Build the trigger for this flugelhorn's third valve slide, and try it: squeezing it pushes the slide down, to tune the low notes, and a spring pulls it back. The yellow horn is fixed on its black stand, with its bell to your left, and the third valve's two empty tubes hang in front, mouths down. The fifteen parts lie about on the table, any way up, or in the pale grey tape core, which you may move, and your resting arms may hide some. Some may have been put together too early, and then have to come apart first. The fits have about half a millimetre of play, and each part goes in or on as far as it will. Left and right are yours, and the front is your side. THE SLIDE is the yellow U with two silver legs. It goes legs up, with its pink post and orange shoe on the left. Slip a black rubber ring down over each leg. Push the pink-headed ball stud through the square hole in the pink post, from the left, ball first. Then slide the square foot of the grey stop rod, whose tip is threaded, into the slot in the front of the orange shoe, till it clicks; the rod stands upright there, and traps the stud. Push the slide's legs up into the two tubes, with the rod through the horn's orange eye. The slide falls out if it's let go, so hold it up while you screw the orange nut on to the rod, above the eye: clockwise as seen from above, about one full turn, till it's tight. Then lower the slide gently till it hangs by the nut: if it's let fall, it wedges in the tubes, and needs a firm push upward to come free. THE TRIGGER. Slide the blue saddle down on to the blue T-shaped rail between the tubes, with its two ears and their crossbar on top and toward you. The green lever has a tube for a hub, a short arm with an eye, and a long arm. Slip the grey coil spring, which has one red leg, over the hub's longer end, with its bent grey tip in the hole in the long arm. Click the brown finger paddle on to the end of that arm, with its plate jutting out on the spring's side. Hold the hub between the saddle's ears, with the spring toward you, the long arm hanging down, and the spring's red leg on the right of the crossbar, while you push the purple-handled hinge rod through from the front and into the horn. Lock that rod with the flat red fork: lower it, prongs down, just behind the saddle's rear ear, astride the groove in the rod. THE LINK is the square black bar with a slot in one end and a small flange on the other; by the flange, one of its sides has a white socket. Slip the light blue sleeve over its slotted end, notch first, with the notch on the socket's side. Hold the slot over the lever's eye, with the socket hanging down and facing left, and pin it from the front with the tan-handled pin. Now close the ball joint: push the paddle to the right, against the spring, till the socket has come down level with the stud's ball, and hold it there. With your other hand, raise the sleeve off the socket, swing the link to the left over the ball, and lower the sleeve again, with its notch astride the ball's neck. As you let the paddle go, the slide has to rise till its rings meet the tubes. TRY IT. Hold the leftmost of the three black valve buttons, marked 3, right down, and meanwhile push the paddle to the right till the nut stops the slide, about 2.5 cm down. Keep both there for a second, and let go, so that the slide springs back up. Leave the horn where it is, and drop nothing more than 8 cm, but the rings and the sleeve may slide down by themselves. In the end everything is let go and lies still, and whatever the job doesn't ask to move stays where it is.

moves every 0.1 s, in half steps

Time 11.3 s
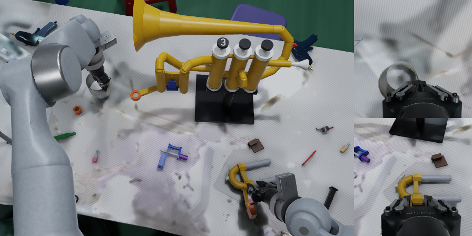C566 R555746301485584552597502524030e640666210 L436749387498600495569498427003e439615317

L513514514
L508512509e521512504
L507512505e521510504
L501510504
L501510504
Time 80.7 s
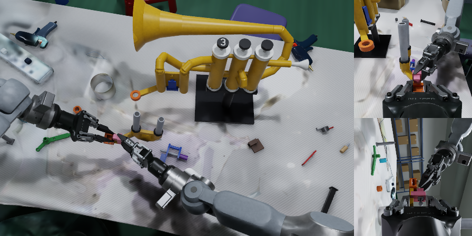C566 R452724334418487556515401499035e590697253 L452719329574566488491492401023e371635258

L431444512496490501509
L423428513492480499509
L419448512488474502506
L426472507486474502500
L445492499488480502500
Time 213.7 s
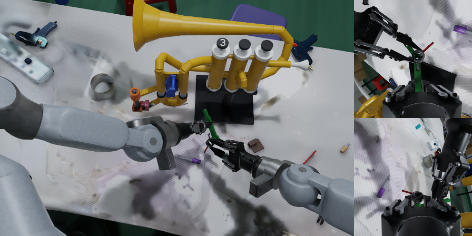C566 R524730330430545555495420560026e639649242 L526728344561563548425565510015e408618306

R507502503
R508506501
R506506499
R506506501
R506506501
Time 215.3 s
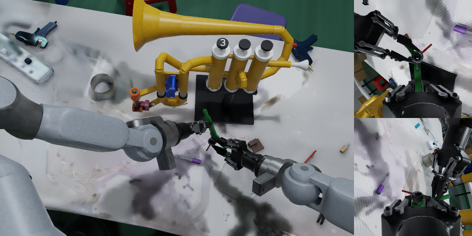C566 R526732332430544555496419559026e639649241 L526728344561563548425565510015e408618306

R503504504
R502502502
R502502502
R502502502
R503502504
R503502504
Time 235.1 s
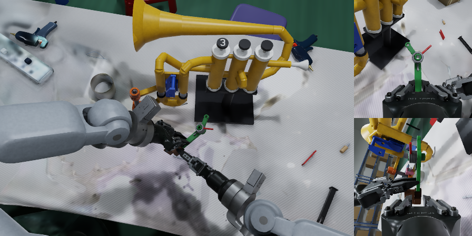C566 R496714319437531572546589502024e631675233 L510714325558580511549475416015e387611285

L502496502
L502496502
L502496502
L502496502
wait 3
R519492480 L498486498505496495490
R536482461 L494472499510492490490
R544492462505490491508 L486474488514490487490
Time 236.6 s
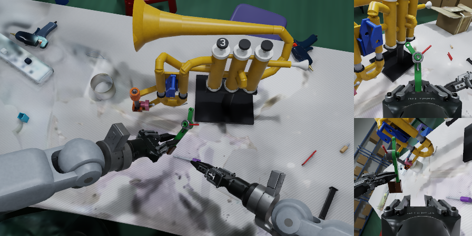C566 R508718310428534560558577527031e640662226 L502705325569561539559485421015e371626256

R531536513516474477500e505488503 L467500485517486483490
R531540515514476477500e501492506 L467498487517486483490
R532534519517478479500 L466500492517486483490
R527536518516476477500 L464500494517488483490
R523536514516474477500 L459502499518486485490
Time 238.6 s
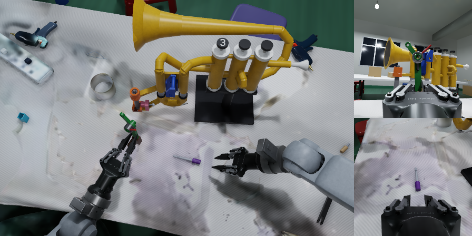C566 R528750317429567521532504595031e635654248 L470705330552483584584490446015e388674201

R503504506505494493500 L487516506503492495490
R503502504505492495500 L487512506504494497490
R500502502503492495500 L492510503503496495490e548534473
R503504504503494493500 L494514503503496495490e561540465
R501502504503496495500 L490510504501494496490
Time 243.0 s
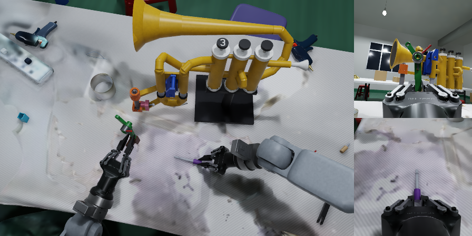C566 R516760320432571519525498597015e625661258 L468709331546477586586488451015e403685192

R488428502495516509490
R476422504495526517490
R473428495491528520490
R472428493491530520490
R469424495491530520490
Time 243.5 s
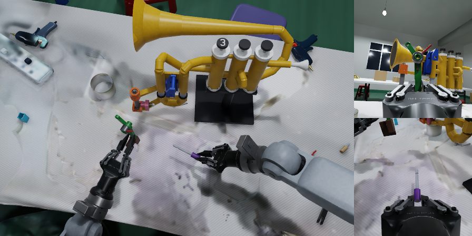C566 R512744321430564531548510587015e631661250 L468709331546477586586488451015e403685192

R468426491491530520490
R466426494491530520490
R466426492491530520490
R466424494493528519490
R466426492491528520490
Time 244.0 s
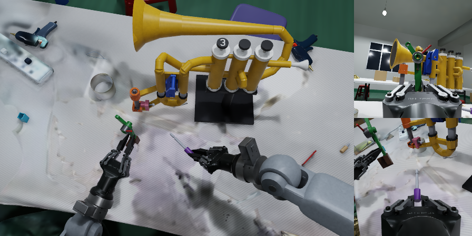C566 R505727320432557546568527568015e633665242 L468709331546477586586488451015e403685192

R466426494491530520490
R467426496493530519490e495514493
R466424494494530521490e491516497
R464426494492528522490
R462426494491528520490
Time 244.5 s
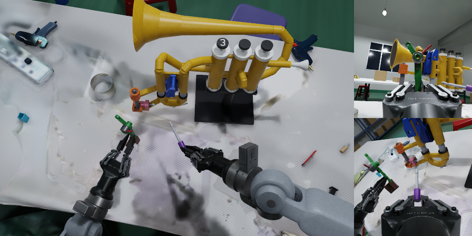C566 R499712320439552560579543543015e630671240 L468709331546477586586488451015e403685192

R465426498491530520490
R462426494492530522490
R465430496492530522490
R465430498492528522490e441556520
R468432502491528520490e431558526
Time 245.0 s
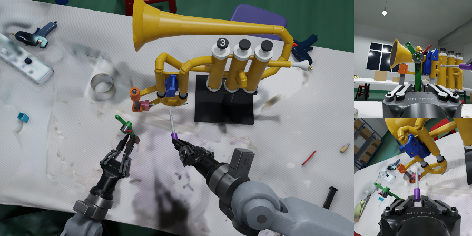C566 R493697321451549572580558515015e620681244 L468709331546477586586488451015e403685192

R469440507492530522490
R472444513492530522490
R482464513494518513490
R488478512499504506490
R499490516501502504490
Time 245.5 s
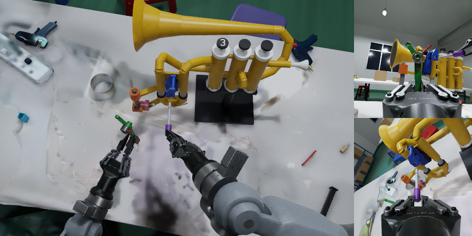C566 R489689324458549577575566499015e608689250 L468709331546477586586488451015e403685192

R497490519501504504490
R497490519
R498490513
R499490508
R498492502
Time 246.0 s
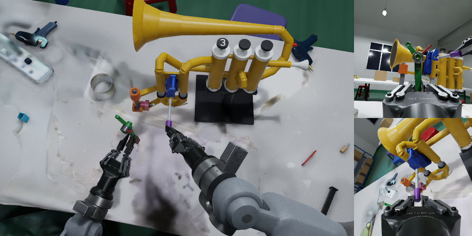C566 R489689327459548577574567497015e607689250 L468709331546477586586488451015e403685192

R498492502
R496490503
R498492502
R498492502
R498496500
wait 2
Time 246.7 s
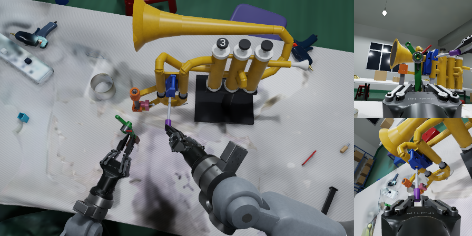C566 R489688327458548577574568497015e607689251 L468709331546477586586488451015e403685192

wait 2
Le526510485
Le550520471
Le560524469
Le566524470
Le576526471
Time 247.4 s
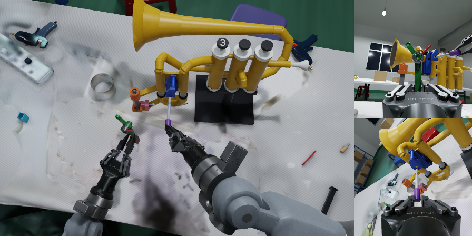C566 R489688327459548577574568497015e607689251 L468708331546477586586488451015e413689187

Le584526471
hold
L498502498
L501504496
L502504498
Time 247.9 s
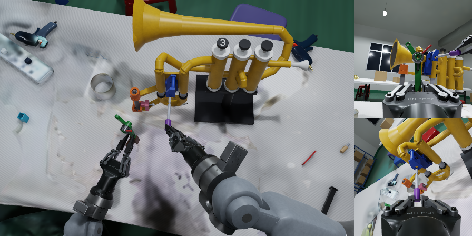C566 R489688327459548577574568497015e607689251 L468708331546477586586488451015e420691184

hold
hold
hold
hold
hold
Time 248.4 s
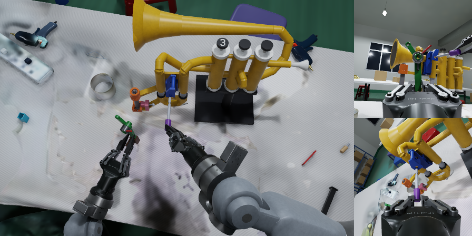C566 R489688327459548577574568497015e607689251 L468709331546477586586488451015e422692183

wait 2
R500480500
R500460500
R498468486503498504490
R498492476505496503490
R502510475502496502490
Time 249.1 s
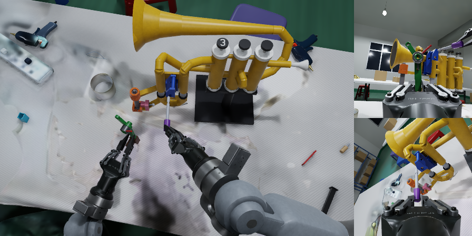C566 R488682325457546578573569499015e607688252 L468709331546477586586488451015e422692183

R503514493
R503516508498502498490
R504518513
R502514514
R502514514498502498490
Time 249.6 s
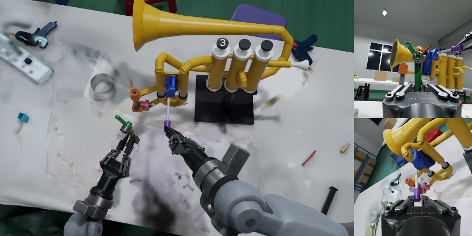C566 R488686325457547577573569499015e608688250 L468709331546477586586488451015e422692183

R504516513
R502512512498502498490
R501508506
R500504502
hold
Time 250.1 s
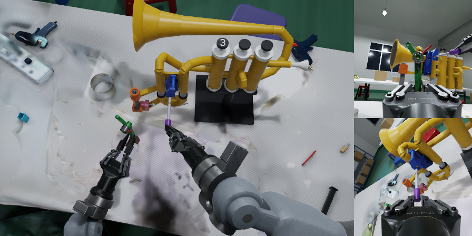C566 R489687327458548577573568497015e607689251 L468709331546477586586488451015e423692184

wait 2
L523504518498498502490
L545510537
L537500526
L535506526496498501490e488512524
L547514538492496503490e487516533
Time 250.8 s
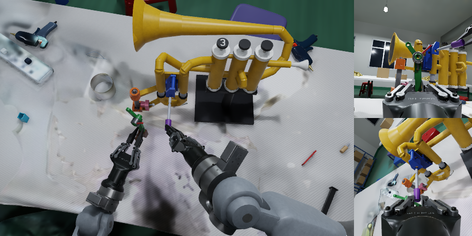C566 R489687327459548577573568497015e607689251 L474711338544480588588489453015e425696187

L543500525
L534498522
L535508526496498501490e493514530
L539506528e486512535
L526502512
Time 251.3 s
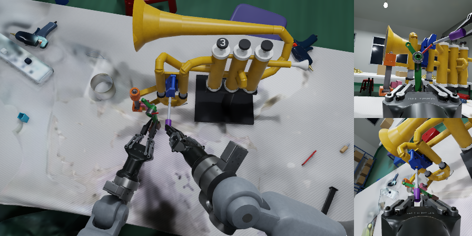C566 R489687327459548577573568497015e607689251 L484712345543483589588488455015e424700195

L518504511
L519508513498500502490
L521504515e482504523
L518502511498500500490e474500525
L515502505
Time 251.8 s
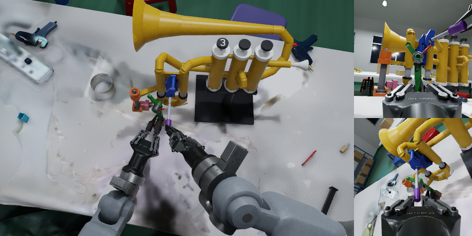C566 R489687327459548577573568497015e607689251 L488713349543485589589489455015e422701200

L513502506
L511502506
L511504506498498500490e485500517
L513504506e481500518
L513500502
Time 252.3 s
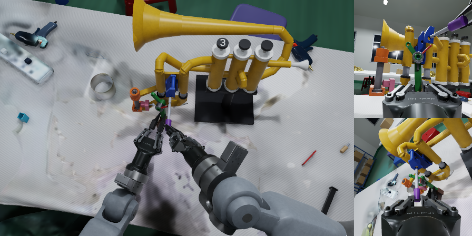C566 R489687327459548577573568497015e607689251 L491714351542486589589489456015e420701203

L506500499
hold
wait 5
Le472494515
Le449486531
Le442484541
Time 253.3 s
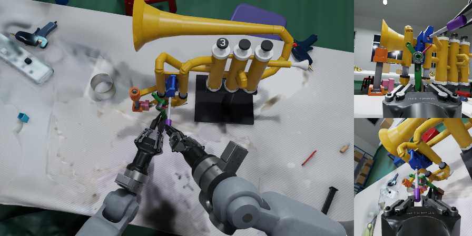C566 R489688327459548577573568497015e607689251 L491714351543486589589489456015e414700207

Le443480544
Le438476551
Le433472560
Le434470564
L496504499e437466568
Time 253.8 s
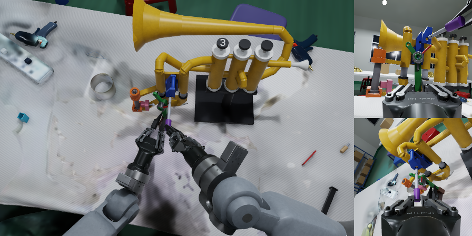C566 R489688327459548577573568497015e607689251 L492713351543485589589489455015e404696217

L496504499e440464573
L494504499e442462577
L494504499e447460578
L492506499e451458582
L492506499e456456583
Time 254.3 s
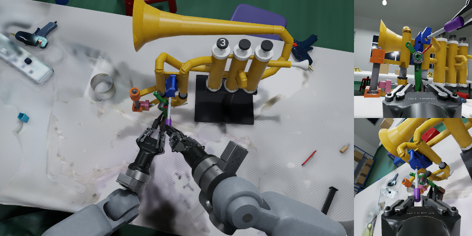C566 R489688327459548577573568497015e607689251 L492713351543485589589488455015e394690231

L490506500e464460575
L488506500
L488506500
L490504502
L492502501
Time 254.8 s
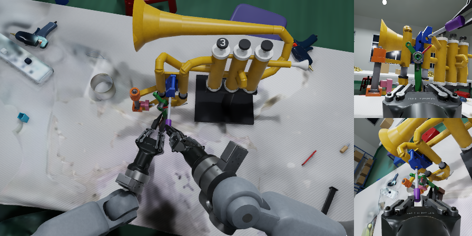C566 R489688327459548577573568497015e607689251 L492714350543485589589489455015e391686238

L494502501
hold
hold
hold
hold
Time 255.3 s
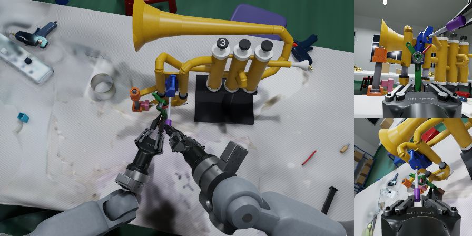C566 R489688327459548577573568497015e607689251 L491714351543486589589489455015e391686239

hold
L504500501500492500490
L506500501502486500490
L518498501504478497490
L517498505504472499490e575568454
L522498508506472497490e588568456
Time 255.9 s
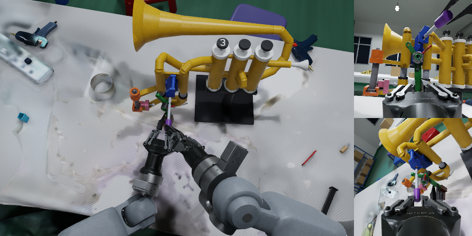C566 R489688327459548577573568497015e607689251 L494713351527482595595489471015e402696233

L515500514506470499490
L516498522506472499490
L514494524506478497490
L508494523504482499490
L502498514502490500490
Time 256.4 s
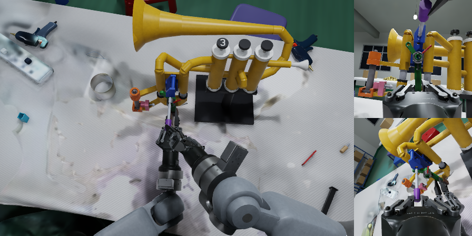C566 R489688327459548577573568497015e607689251 L498712356508478597599489490015e420707231

L500486514
L499472518
L500474514
L499488506
hold
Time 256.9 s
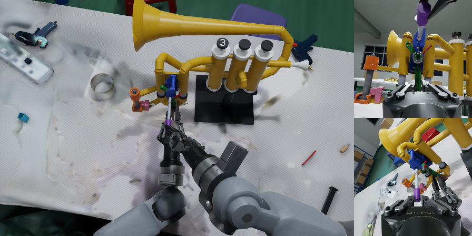C566 R489688327459548577573568497015e607689251 L498709358506478597599488491015e421707232

hold
R498500490
R499500482502498502490
R496500478
R500500486
R498498500
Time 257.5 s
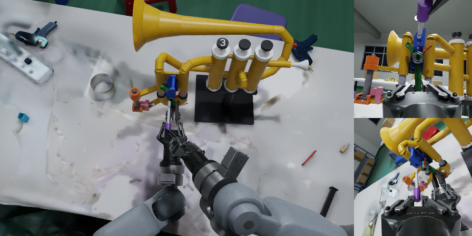C566 R488688324458547577573568498015e608689249 L498709359506478597599488491015e421707232

R500498510
R501498516500502500490
R501496518
R498496513500502500490
R499496506
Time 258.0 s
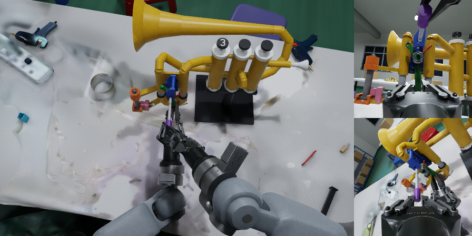C566 R489688327459548577573568497015e607689250 L498709359506478597599488491015e421707232

R498494500
R498496500
R498496500
R498496500
R498496500
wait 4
L500496500
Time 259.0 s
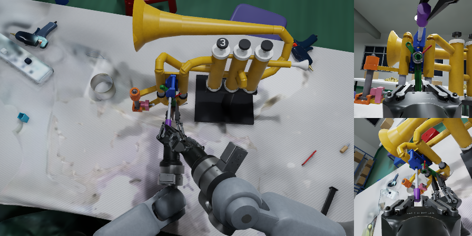C566 R489688327459548578573568497015e607689251 L498709359506478597599489491015e421707232

L500490502500498500490
L501486504
L500490502
L500488502
L500488502499500496490
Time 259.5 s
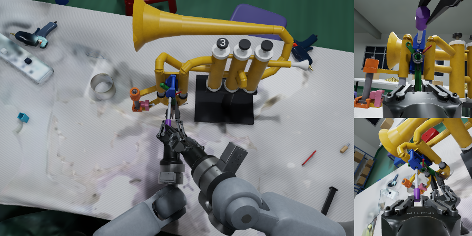C566 R489688327459548578573568497015e607689251 L498707359506478597599488492016e421707232

L501488504
L500490502
L500492502
L500492502
L500494502
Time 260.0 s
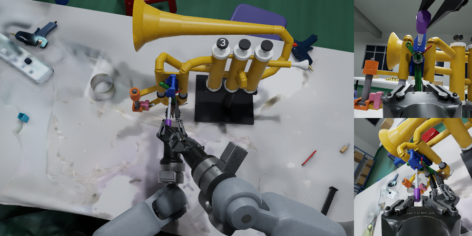C566 R489688327459548578573568497015e607689251 L498706359505478597599487492016e421707232

L500494502
L500492500
L500494500
L500496500
L500498500
L500496500
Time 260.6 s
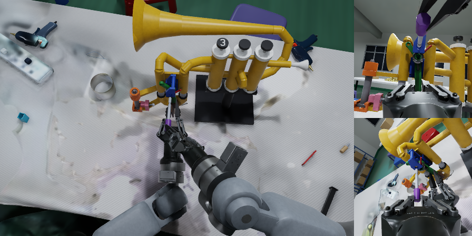C566 R489688327459548578573568497015e607689251 L498705359505478597599487492016e421707232

L500492500
L498488500
L498492500
L498492500
L500490500
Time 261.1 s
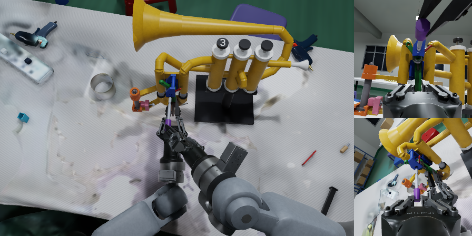C566 R489688327459548578573568497015e607689251 L498703359506478597599487492016e421707232

L500486500
L498490500
L498492500
L500492500
L500488500
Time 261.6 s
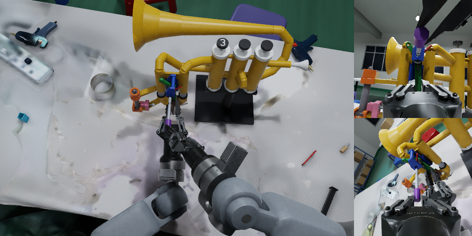C566 R489688327459548578573568497015e607689251 L498700359506478597599487492016e420707233

L498492500
L498496500
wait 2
R501500506
R500500512
R500502512500500502490
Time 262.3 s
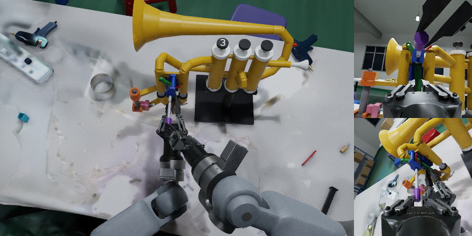C566 R489687328459547578573568497015e607689251 L498699360505478597599487492016e420707233

R500502512
R504506513
R504506511
R504502513
R503502516
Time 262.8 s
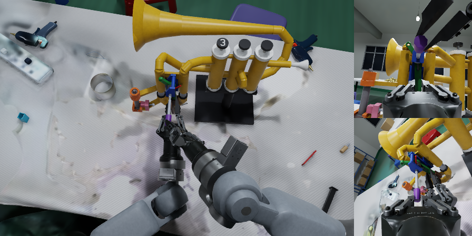C566 R489687331458547578572569497015e607688251 L498699360505478597599487492016e420707233

R502502514
R502502512
R501502516
R500500500
R500500500
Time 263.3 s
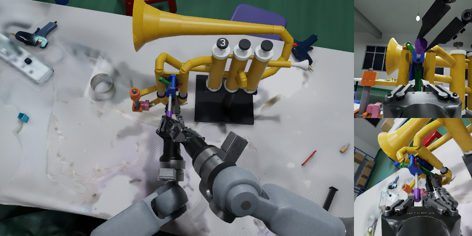C566 R489687333459547578573569497016e607688252 L498699360505478597599487492016e420707233

hold
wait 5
R499502494
R498502490
R498502490
R499502494
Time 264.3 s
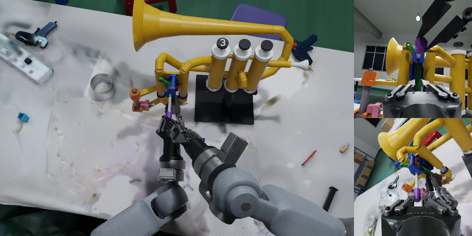C566 R489687333459547578573569497016e607688252 L498699360505478597599487492016e420707233

R499502496
R499502496
R499502496
R499502496
R499502496
R499502496
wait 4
R501500506
R500502512
R502502514
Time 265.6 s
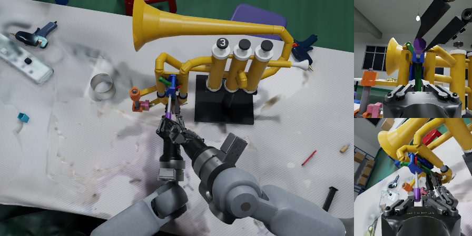C566 R489688333458547578572569498016e607688252 L498699360505478597599487492016e420707233

R503500518
R503498520
R503498518
R503498518
R503498520
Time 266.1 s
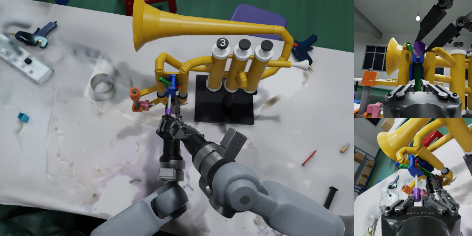C566 R489688335458547578572569498016e607688253 L498699360505478597599487492016e420707233

R503498520
R504498513
R503498508
R503498506
R503498506
R503498506
R503498506
R503500504
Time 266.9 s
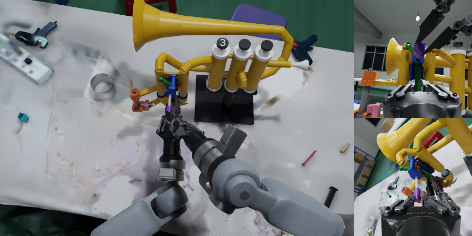C566 R489688337458547578573569498016e606687253 L498699360505478597599487492016e420707233

hold
hold
L500500500500500500514
L500500500500500500510
L500500500500500500508
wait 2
